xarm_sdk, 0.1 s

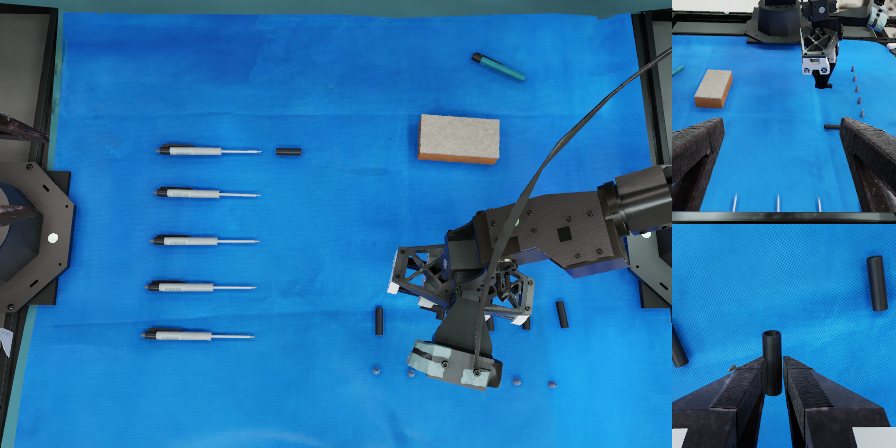R -93 -116 59, -18 5 -98, 24 97 1, 8. L -5 286 289, -2 -100 -6, -100 1 4, 63. Camera -167 20 769, 24 -1 -97, 0 -100 1
right.set_servo_cartesian([-93.0, -115.9, 58.7, 179.5, -10.6, 166.4])
right.set_gripper_position(106)
left.set_servo_cartesian([-5.1, 286.2, 289.5, 148.3, -86.0, -59.2])
left.set_gripper_position(850)

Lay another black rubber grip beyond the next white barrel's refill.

right.set_servo_cartesian([-56.4, -72.7, 63.3, 179.6, -10.4, 149.4])
right.set_gripper_position(0)
left.set_servo_cartesian([-5.1, 286.2, 289.5, 149.5, -86.0, -60.4])
